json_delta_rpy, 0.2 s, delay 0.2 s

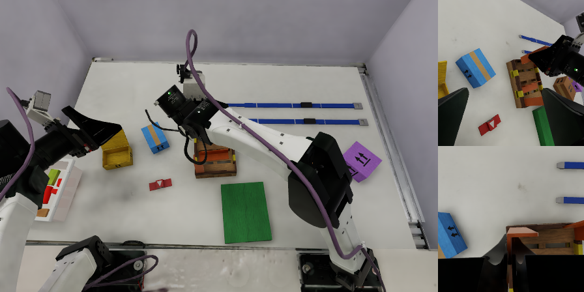R 400 87 119, 75 7 -66, 6 -100 -3, 3. L 299 295 212, 85 -44 -30, -16 -74 66, 92. Camera 9 3 706, 45 1 -89, 2 -100 -1

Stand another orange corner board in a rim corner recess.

{"right": {"position": {"x": -2.5, "y": -0.2, "z": -5.1}, "rotation": {"roll": -0.2, "pitch": 0.1, "yaw": 0.0}, "grip": 0.00}}
